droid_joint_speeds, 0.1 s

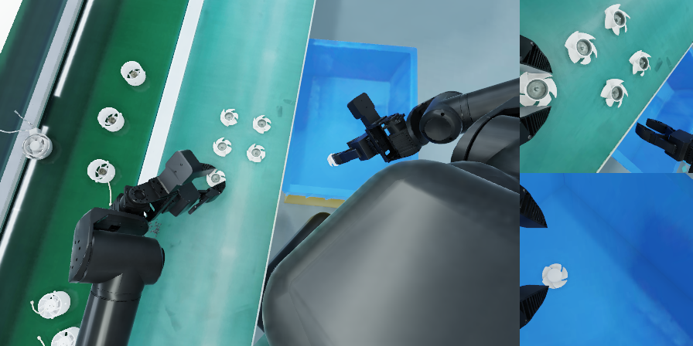R joints 41 -70 20 -115 -86 11 -21, 171 -328 -149, 31 18 -93, -12 -97 -22, 61. L joints -34 41 -57 -116 5 40 -58, 340 -5 23, -11 -64 -76, -99 17 0, 36. Camera 159 31 766, 15 -16 -98, -72 -70 0

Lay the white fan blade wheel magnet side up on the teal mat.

[-0.47, 0.69, 0.42, 0.42, 0.55, 0.19, -0.50, 0.34, 0.01, 0.00, 0.00, 0.02, 0.00, -0.03, 0.00, 0.74]
